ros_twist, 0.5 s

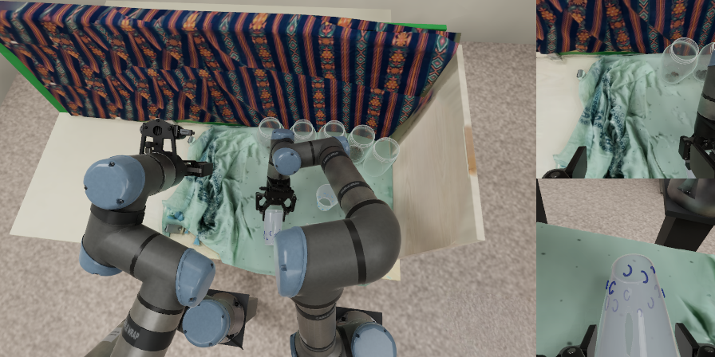R 341 86 49, -73 4 -68, -10 98 17, 69. L 371 283 433, 47 1 -88, 1 -100 0, 87. Camera 112 12 1097, 34 10 -93, 12 -99 -6

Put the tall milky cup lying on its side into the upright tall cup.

right_twist: {linear: {x: 0.001, y: 0.000, z: 0.008}, angular: {x: 0.00, y: 0.00, z: 0.00}}
right_gripper: {position: 0.069}
left_twist: {linear: {x: 0.000, y: 0.000, z: 0.000}, angular: {x: 0.00, y: 0.00, z: 0.00}}
left_gripper: {position: 0.088}
